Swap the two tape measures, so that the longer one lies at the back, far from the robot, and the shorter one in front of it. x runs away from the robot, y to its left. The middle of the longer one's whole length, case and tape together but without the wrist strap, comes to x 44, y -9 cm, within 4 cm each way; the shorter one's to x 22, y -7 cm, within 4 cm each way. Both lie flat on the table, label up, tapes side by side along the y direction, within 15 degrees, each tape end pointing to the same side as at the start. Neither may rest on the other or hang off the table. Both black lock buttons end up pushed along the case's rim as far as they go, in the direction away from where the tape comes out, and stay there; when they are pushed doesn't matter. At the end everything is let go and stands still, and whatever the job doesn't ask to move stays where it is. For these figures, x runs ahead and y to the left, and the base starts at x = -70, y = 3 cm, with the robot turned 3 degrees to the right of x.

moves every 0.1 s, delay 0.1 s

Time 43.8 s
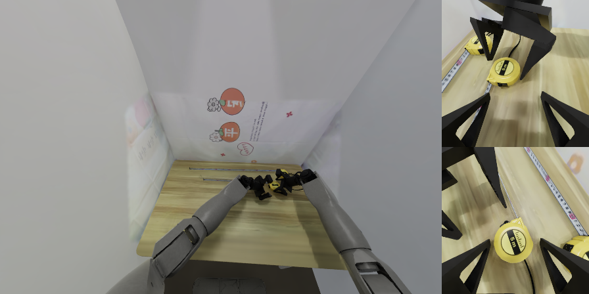C544 R590694363448582525544500590089e610641241 L576692354581557511513501401089e465639265 E500544

R498501500500499500460 L504500500
R498500500500500500460 L503499499
R499500500500500500460 L502498499
R499499500500500500460 L502499499
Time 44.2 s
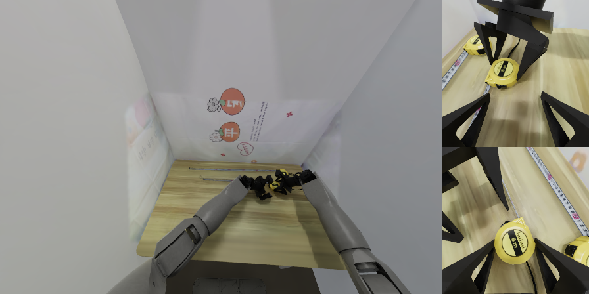C544 R590695362448582525544501590069e610641241 L577693354581557511513501401089e466639265 E500544

R498499501500499500460 L502499499
R499499501500500500460 L501498500
L501498500
hold
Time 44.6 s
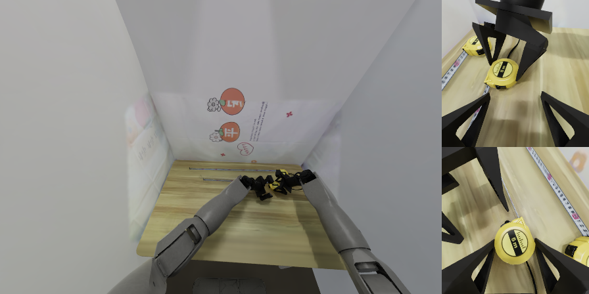C544 R589695362448582525544501590069e610641241 L578693354581557511513501401089e467639266 E500544

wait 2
L503504500499501499500
L507510499
L511509497
L515504495
L514499493
